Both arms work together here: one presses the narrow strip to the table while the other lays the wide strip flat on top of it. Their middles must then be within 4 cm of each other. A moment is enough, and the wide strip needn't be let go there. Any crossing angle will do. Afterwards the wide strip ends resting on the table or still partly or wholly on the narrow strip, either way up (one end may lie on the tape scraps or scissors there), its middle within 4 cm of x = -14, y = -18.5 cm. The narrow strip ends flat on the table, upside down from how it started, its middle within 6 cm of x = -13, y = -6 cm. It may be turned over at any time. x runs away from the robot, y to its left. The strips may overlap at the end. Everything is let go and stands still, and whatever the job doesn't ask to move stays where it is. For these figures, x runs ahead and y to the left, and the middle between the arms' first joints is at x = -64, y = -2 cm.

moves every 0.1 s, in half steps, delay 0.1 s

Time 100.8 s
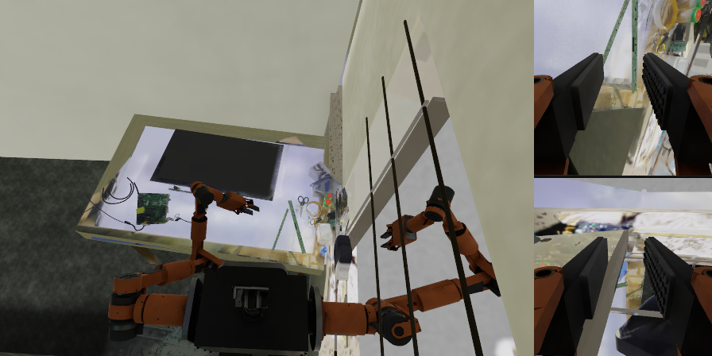C557 R609765352492598519482517403028e669732310 L484798399562578510577437512030e429792342

R574362616581538520500e523528405
R604324607593542521500e515552403
R634296579599544521500e503578410
R664278536601548521500e488598426
R687278485601550519500e474612451
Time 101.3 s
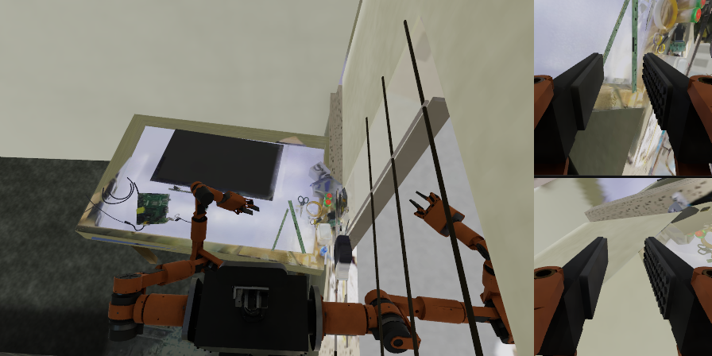C557 R636722378497552586446572455028e672744288 L484798399562578510577437512030e429792342

R697298434597552517500e459622478
R699334392591552517500e446622505
R688380366581550518500e437616529
R669428357569548519500e434600547
R641466365557542517500e437580555
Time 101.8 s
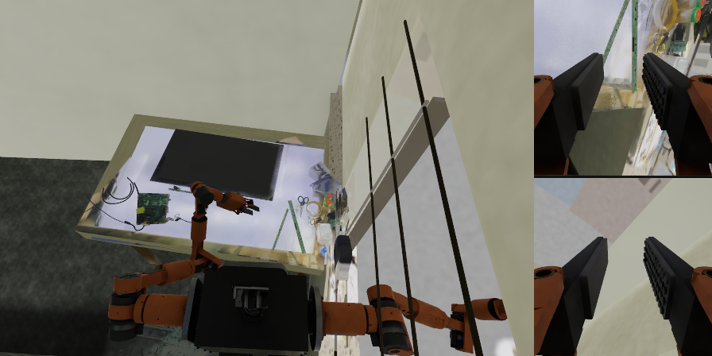C557 R686679355540477589436562545028e661773286 L484798399562578510577437512030e429792342

R612494384545534516500e443560555
R578508414531524512500e456540546
R544510450516514507500e475520529
R515504481506506504500e491506512
R502500498
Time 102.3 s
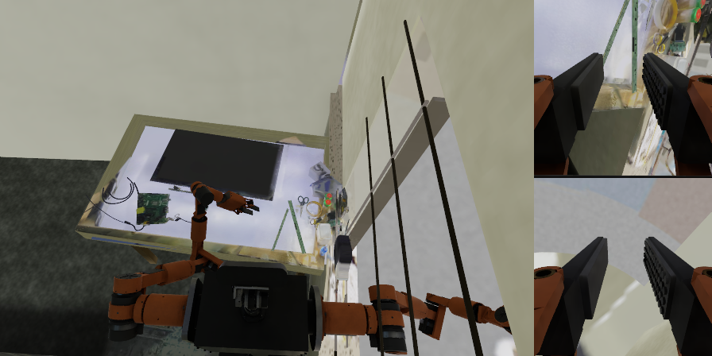C557 R708678332562459567445538574028e649786296 L484798399562578510577437512030e429792342

R500500500
hold
hold
R502490492502502498500e500498504
R508462466509510490500e501492520
R516430427519522481500e500484540
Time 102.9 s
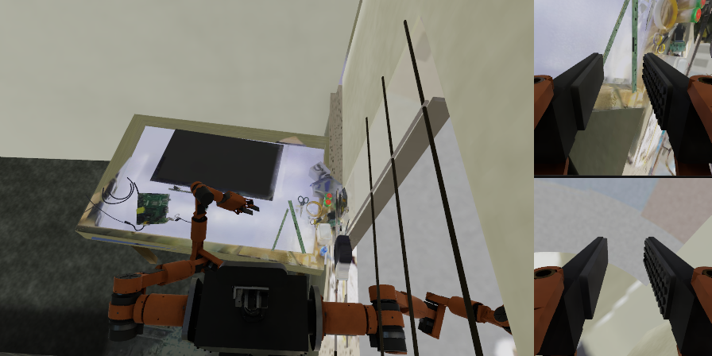C557 R708676331563457565447538576028e649785299 L484798399562578510577437512030e429792342

R520404385529534477500e501474558
R518392341537544474500e504462570
R512398297543556474500e504450580
R504420259545568478500e502438586
R491456234547574486500e502424586
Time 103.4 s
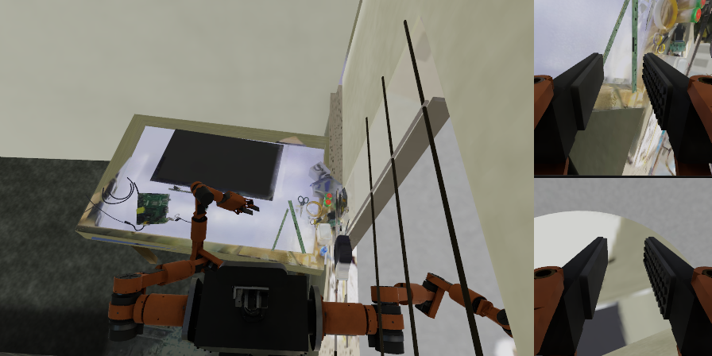C557 R712651291567429520491519598028e650775314 L484798399562578510577437512030e429792342

R476500221550580495500e502412582
R462548220550582505500e502404576
R449590238551580517500e501398566
R436626267551574527500e503394554
R428648305548566534500e502396542
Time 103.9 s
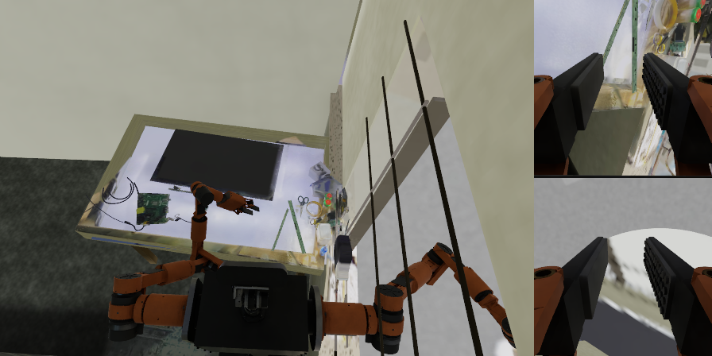C557 R702660220555440441562482576028e651752333 L484798399562578510577437512030e429792342

R426654348544556538500e502404530
R430648387540546536500e501414520
R440628423534536534500e499428514
R456598452525524525500e500446508
R473558475515514515500e500470502
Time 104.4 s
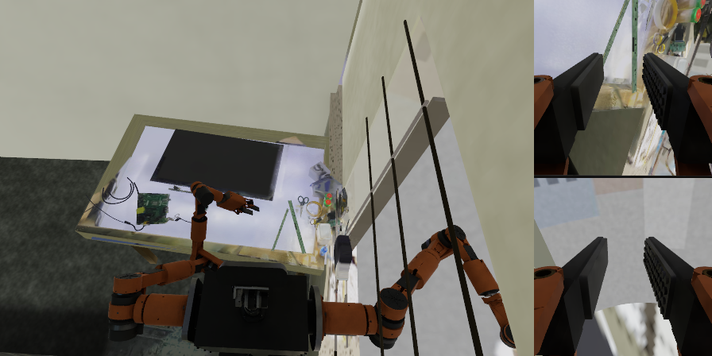C557 R685696187532481407593490535028e651730340 L484798399562578510577437512030e429792342

R490522491506504504500e500488500
R500504498
hold
hold
hold
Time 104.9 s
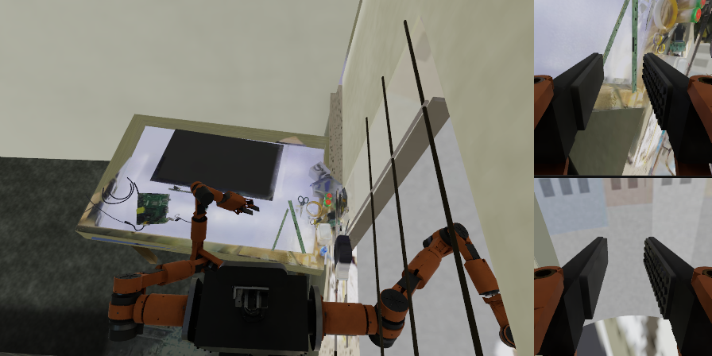C557 R682701185529487405595492530028e652726339 L484798399562578510577437512030e429792342

R486510491504504502500e504492498
R446540461514518505500e515468485
R396584429527534511500e530438464
R345634414543546516500e543416440
R308686426559556521500e550402415
R280730463574560530500e553402391
